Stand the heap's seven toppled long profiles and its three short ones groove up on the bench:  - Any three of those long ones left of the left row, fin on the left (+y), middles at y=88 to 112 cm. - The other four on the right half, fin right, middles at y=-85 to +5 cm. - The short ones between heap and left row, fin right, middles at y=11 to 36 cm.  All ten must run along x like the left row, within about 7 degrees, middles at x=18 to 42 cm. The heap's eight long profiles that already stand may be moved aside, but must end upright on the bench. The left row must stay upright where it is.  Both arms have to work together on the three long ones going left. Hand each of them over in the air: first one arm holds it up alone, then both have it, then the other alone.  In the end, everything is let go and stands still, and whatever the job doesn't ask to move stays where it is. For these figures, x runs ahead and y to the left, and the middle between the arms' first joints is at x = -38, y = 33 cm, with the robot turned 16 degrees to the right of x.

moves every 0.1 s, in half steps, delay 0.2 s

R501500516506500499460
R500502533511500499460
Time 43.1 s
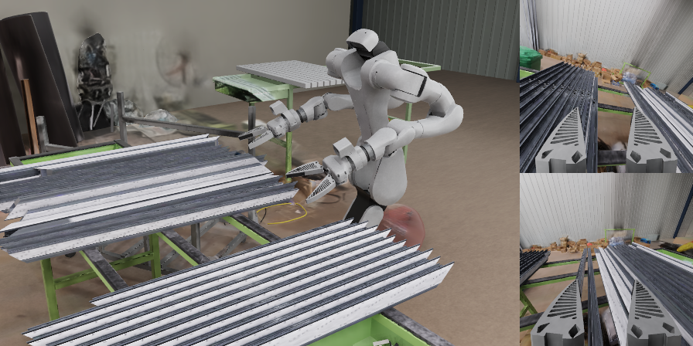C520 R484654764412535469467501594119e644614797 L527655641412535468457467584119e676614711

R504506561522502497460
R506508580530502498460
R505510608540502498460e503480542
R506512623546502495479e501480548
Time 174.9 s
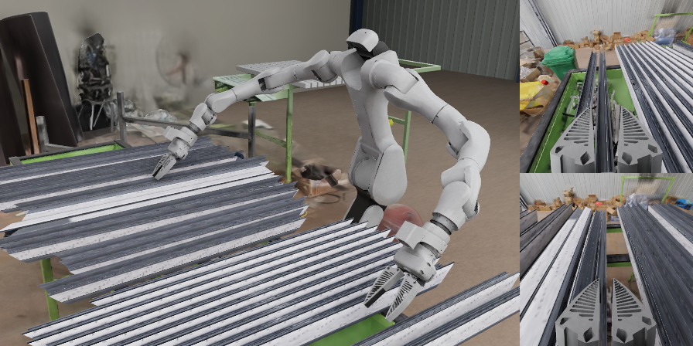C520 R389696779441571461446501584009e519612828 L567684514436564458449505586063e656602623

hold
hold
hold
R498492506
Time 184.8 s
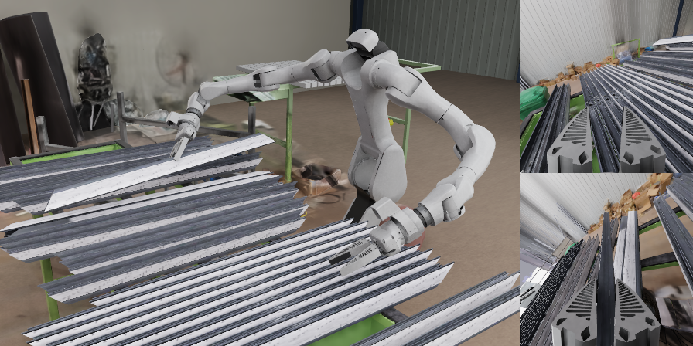C520 R421668749486549414442566547042e512610822 L543673560409538481491525596076e669612640

R615468450482480474490 L453470620479534517500
R619472453484482472490 L454468621478536518500
R620472456484484472490 L457468621478536518500
R620470459485486471490e528516522 L461470619478536518500
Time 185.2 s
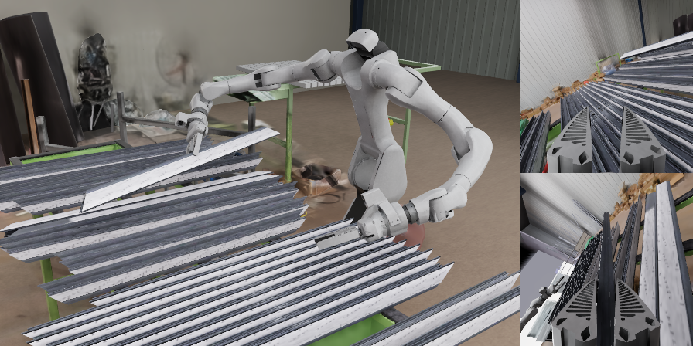C520 R442661739505539408448580531042e515610825 L534668585403525500510539591076e669617643

R617464459485488471490e530518523 L463470620478536518500
R626476461486488466490 L464468619478536518500
R625480465487488467490 L466468620478536518500
R621468464486490469490 L467468621475538519500
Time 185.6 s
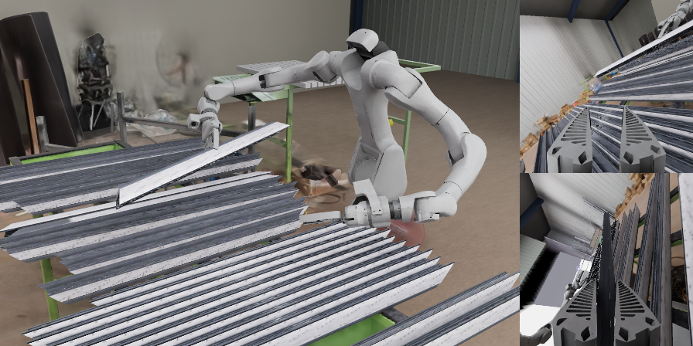C520 R461654731517528405460590519042e520612829 L528663607403516519525553581076e665621643

R622468466488490470490 L473468620475538519500
R623470469489492469490 L474466619475538519500
R609472473490494470490 L477468618475538519500
R596476481492494474490 L478466620477538520500
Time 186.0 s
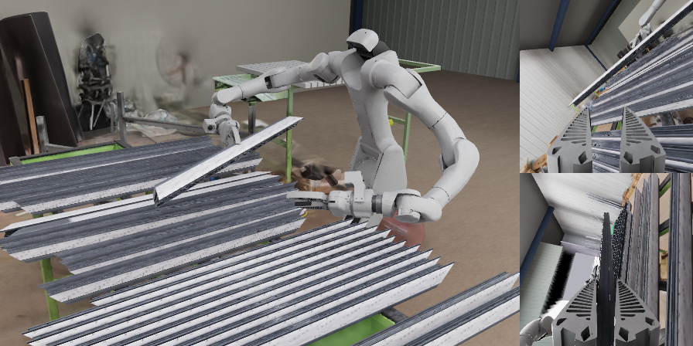C520 R486646722527512405480598507042e527612835 L521656634411508545538570561076e658626640

R568484487493496482490 L483466621477538520500
R549486489494498488490 L486464620475538519500
R526494495496498492490 L488464620475538519500
R513498500e506510499 L490464618477538520500
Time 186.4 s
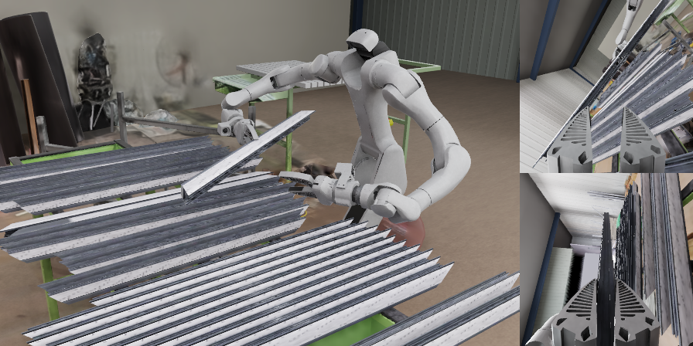C520 R498642719530506405490599503042e531612839 L518651659425507566541583538076e649628635

R507498501 L494464616476538522500
R507500501 L496464616474538520500
R509502502 L499464616474538520500
R507498501 L500464614474538520500
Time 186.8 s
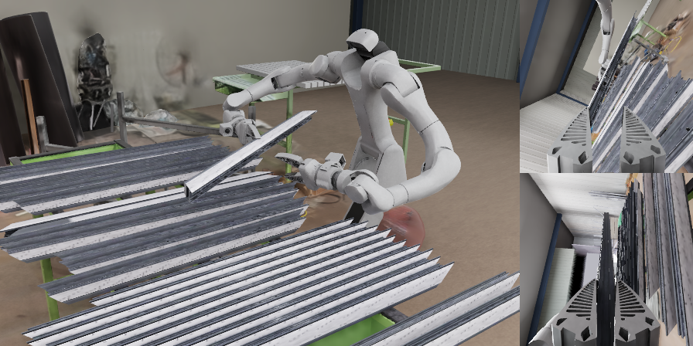C520 R498642719531505405491600502042e532612839 L517645679441509580538591517076e640630631

R506498502 L503466598478534518500
R504498501 L504470584482530517500
L502480557486520512500
L501484538488514509500e467482477
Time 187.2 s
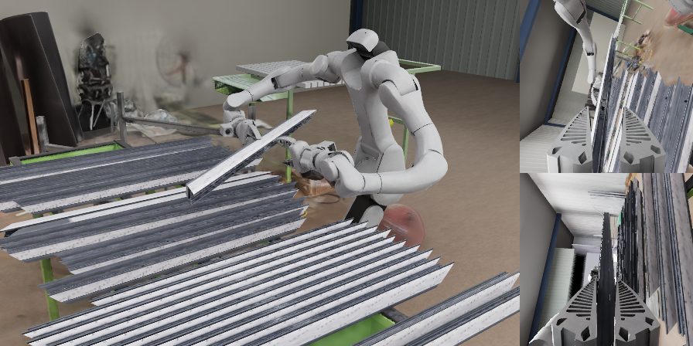C520 R499642719531504405492600502042e532613839 L518639702462516591527596495076e628629625

L500494520495508504500e482484484
L498498506
hold
hold
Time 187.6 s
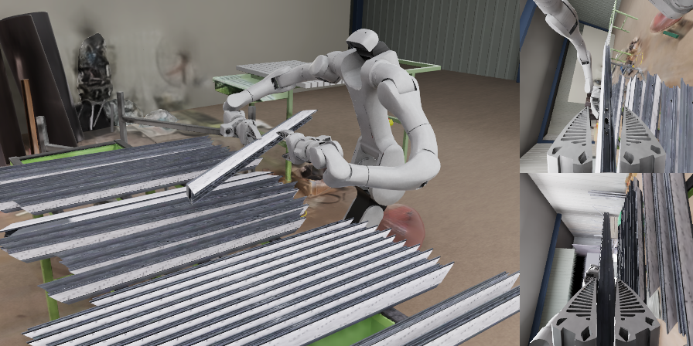C520 R499642719531504405492600502042e532613839 L519637705466518592524597490076e623628623

hold
L475510509499498502500
L453516519500498503500
L438510525504500505500
L432508526502500507500
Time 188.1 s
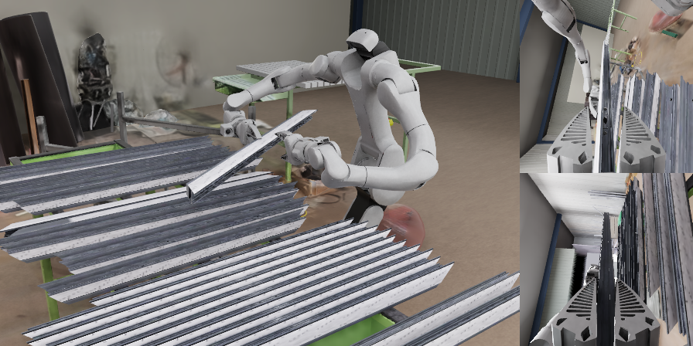C520 R499642719531504405492600502042e532613839 L515640707465519592524597489076e620630624

L437506522502500507500
L446502521502500507500
L459502517
L470500512e474502505
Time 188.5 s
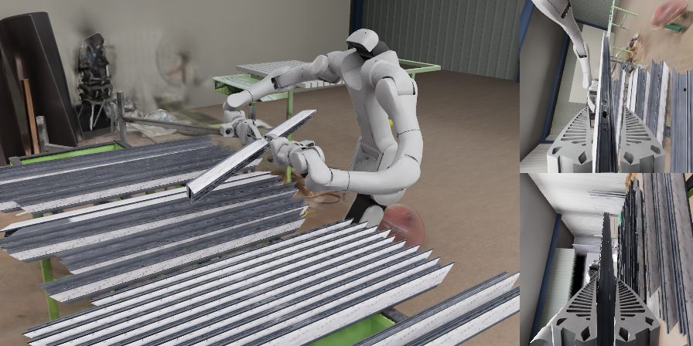C520 R499642719531504405492600502042e532613839 L503643712465517592521597490076e609635627

L482500507e487496497
L492500501
L497500500500500500460
L499500502500500500460
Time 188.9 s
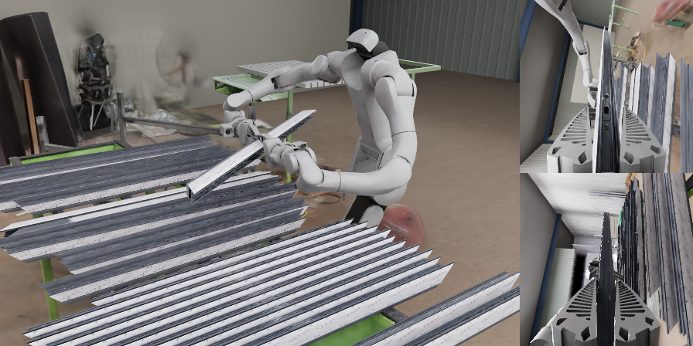C520 R499642719531504405492600502042e532613839 L499643714465516592519598491068e605636628

L500500500502500501460
L500498500502500501460
L500498500502500501460
L500498500500500500460
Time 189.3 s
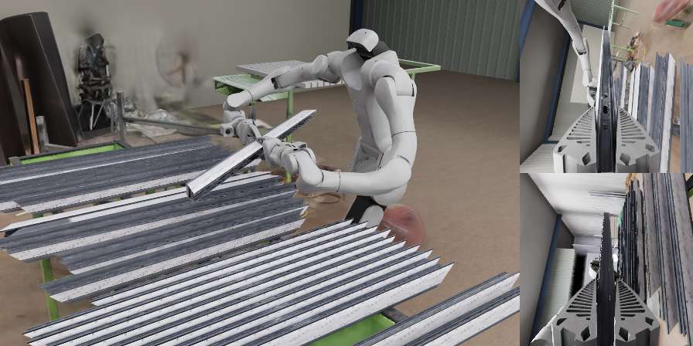C520 R499642719531504405492600502042e532612839 L499643714465516592519598491050e605636628

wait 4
R500500500500500500526
R500502500500500500526
R500502500502500501525
R500504500503500500505
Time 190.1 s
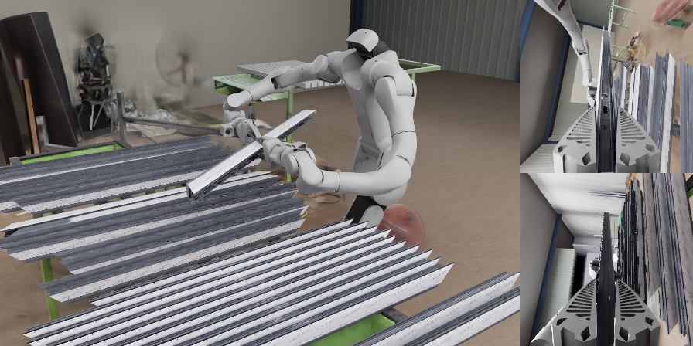C520 R499641719531503405492600501062e532612839 L499644714465516592520598491050e605636628

R497504500
R497502500
hold
R481500508
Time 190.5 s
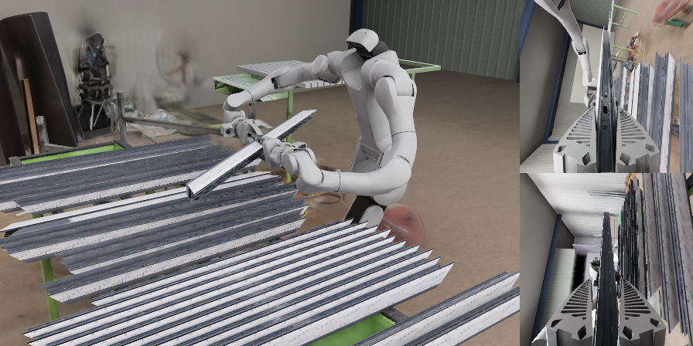C520 R499642719531504405493600502066e531613839 L499644714465516592520598491050e605636628

R462498516
R442494523
R431492527
R428488525
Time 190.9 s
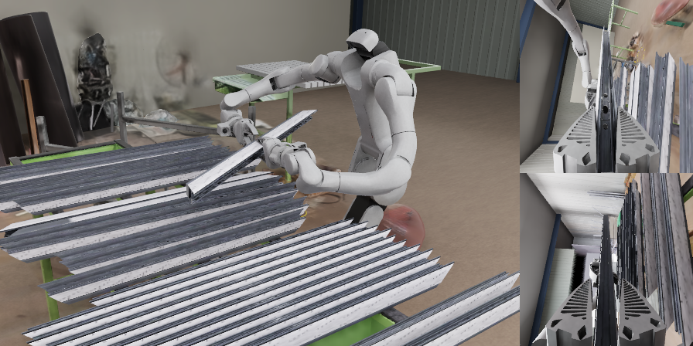C520 R493642723531505405492600503066e528614836 L499644714465516592519598491050e605636628

R430484522
R457486510 L509502489500498497490
R483488499 L519508479498496493490
Re498484509 L537520455492492484490e557460463
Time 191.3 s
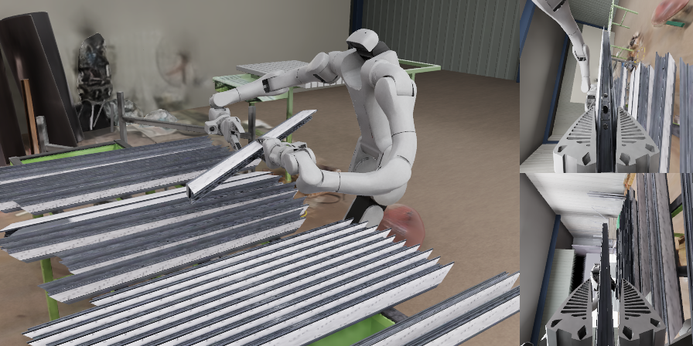C520 R481641727531505405492600502066e522615829 L499643713465516592520598491050e607635627

Re499482512 L552530439490490477490e574444453
R492490501 L566540417489486471490
R494490498 L577550407488484466490
L581554401488482463490
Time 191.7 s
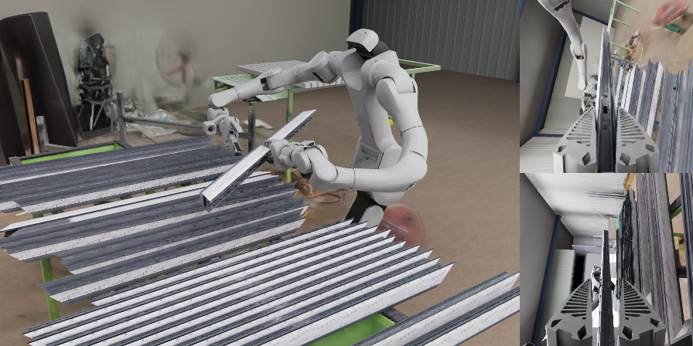C520 R481640727531504405493600502066e521613829 L508646701460524589533594489050e619626621

L581554401488480463490
R503508515505504504475 L581554401491478463490
R504508531507508510475e527466546 L583556402494476462490
R511522561515512517489e554444574 L579554401498472463490
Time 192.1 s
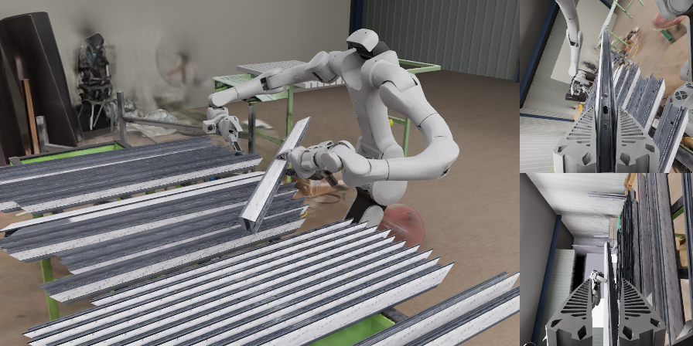C520 R481640728530506405491599504045e524610834 L523653677454541578557582491050e640609618

R515534582521516522500 L575550399500470464490e572436515
R520542609528520526500 L571546395501468466490e563436516
R526550626535522530500 L569548394503466464490
R548576651545526530500e677552556 L566544395504464468490
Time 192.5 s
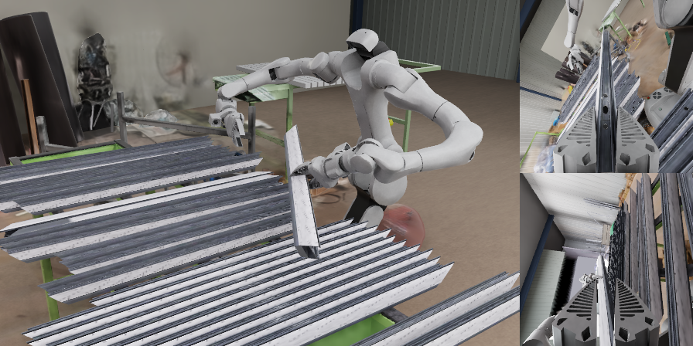C520 R481642740519519404476596514040e532605843 L535660656448553568574567504050e654598621

R563602693559534535500e720566559 L560538392506462472490e542452517
R561608742570544547500e761556568 L553534392508462473490e533446510
R550620802583556556500e803534575 L553538395509462472490
R542632851597566565500e837504578 L549534397510460475490
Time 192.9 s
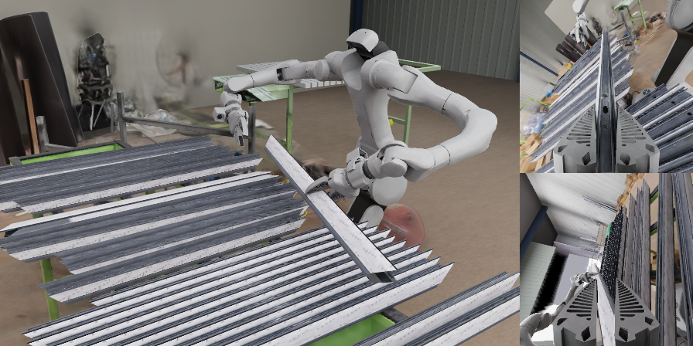C520 R488645739519527405465592519040e544610846 L545665635442560556581552527050e662591624

R540646887610572570500e861478572 L545528396509458479490
R544652905621572573500e875454557 L541526398510460480490e514458505
R550654910628570573500e882434532 L538522398511458483490e506452499
R556646892629562572500e870424498 L537528403512460481490
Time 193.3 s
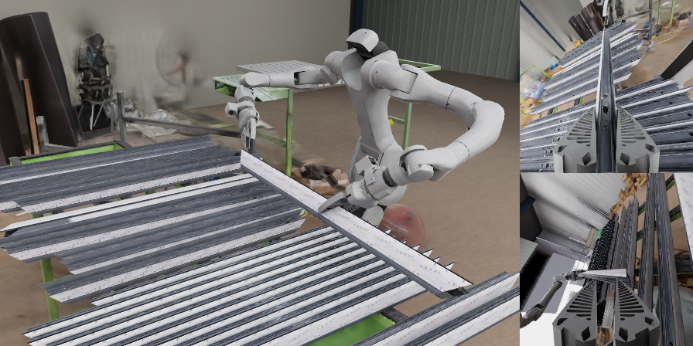C520 R491654760495548412451575544040e572612850 L552669614436564543575539553050e666585626

R566628849622552564500e841422458 L538528405512460481490
R574592767604534552500e785428422 L530520402511458486490
R569558672579518541500e720434402 L527516402511458489490
R554540587555506530500 L526516404513456490490
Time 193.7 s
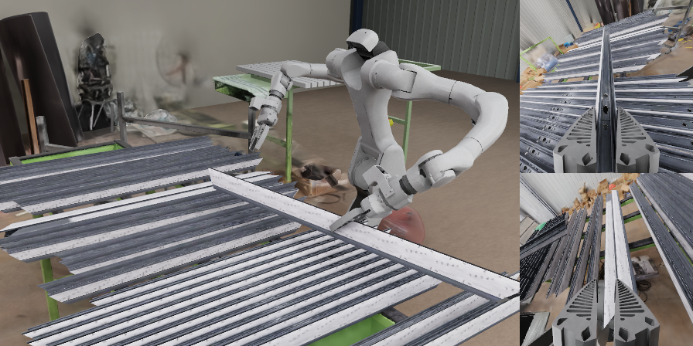C520 R497674809455580460451515586040e610605847 L557673598433567532562527573050e667581626

R541542555546502528500 L522514406512456491490e498486499
R536538545546498528500 L520512409510458493490e497488498
R536536538545494527500 L520514412512458491490
R535536527544490529500e554462418 L516512411512458494490
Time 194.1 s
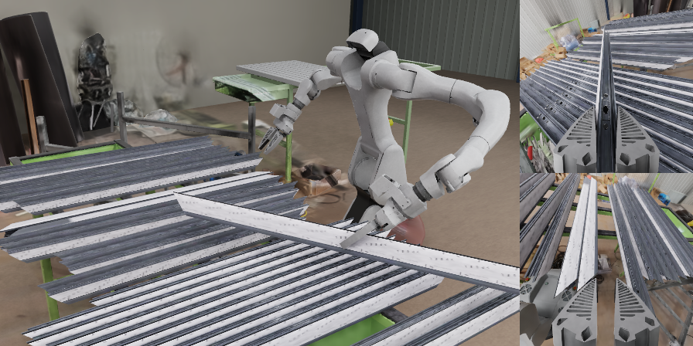C520 R506683826435575495454466582040e640593828 L561676578429569515535516592050e667579626

R534538518544490529500e543486422 L513510411511458496490
R529536508543488533500 L507510412511458499490
R528536496540482533500 L506508414511458499490
R526536480537478534500 L503506414510456500490
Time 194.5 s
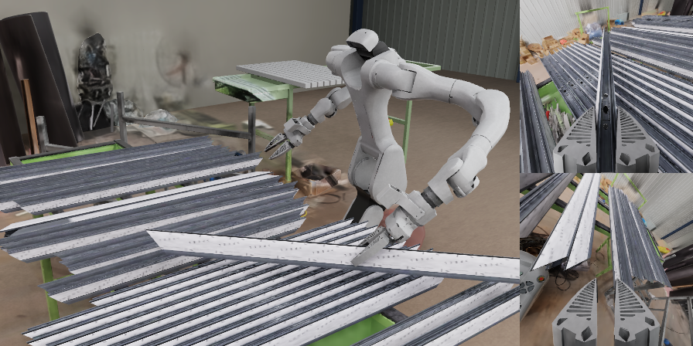C520 R512690831419558511459432561040e648590816 L562678560428570499505507600050e666579626

R522534469534476534500e495562474 L501506417510456500490
R518534453530474536500e487580477 L498506418510458500490
R519534446528474539500 L497506419509458502490
R512530441520474536500 L494502417508458503490
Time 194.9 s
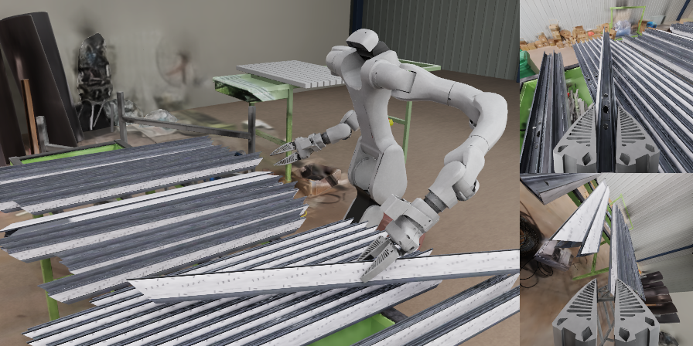C520 R518696826406533508471410533040e647599812 L563680544431571482474499597050e663582624

R507526442514476531500 L491500417508458503490
R501516453510482523500 L489506429505466504490
R498512463505486516500 L490512444502472504490e477532490
R497506478501492508500e490532477 L493518467500486503490e485528493
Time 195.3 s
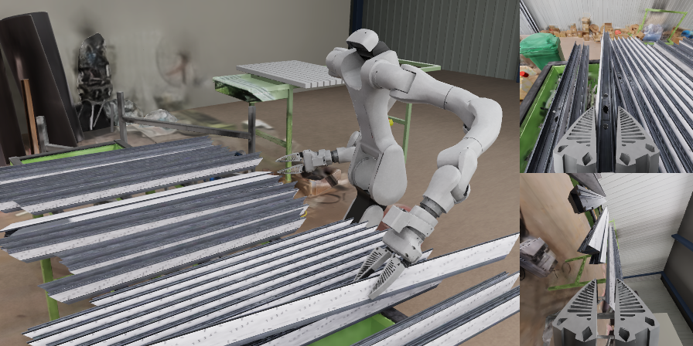C520 R520700818401514497486403518040e642611810 L562683530437571468449494586050e659585621

R497504485e499518472 L492516484
R498502493 L496506492
R496502492 L497494490
R495500494 L499492492
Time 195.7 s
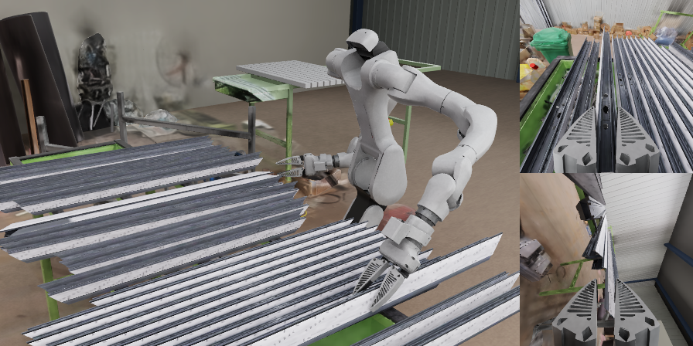C520 R520700816401512495487402518040e641615809 L561687528438571466445492583050e657588620

R496500495 L499492492
R498500496 L498492493
R498500496 L498492493
L498494493
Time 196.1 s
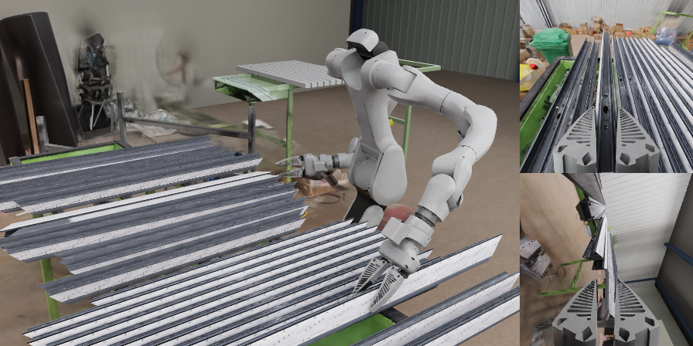C520 R520700815401512495488402518040e641615808 L561686528438571466445493583050e657589620

L499496494
hold
hold
hold
